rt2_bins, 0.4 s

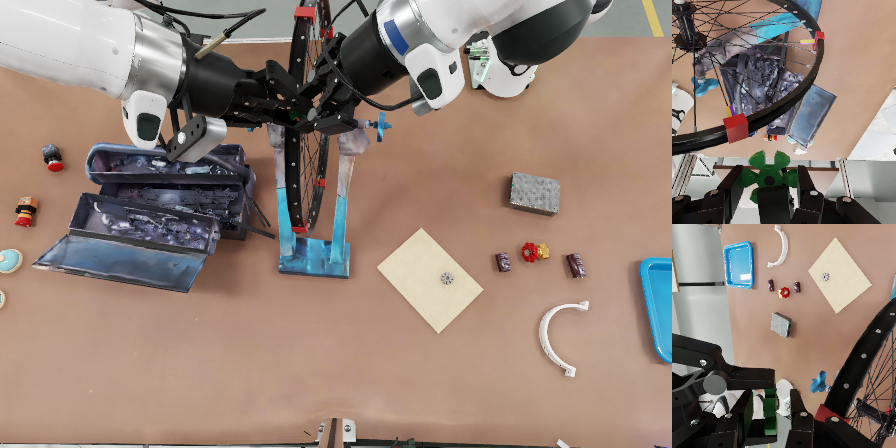R 508 -38 580, -16 72 -68, 0 -68 -73, 35. L 503 -27 578, 1 -67 -75, 100 3 -1, 48. Camera 842 25 1062, -33 -2 -94, 0 100 -1

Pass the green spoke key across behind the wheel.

0 128 128 128 128 129 127 255 128 128 128 128 128 128 234
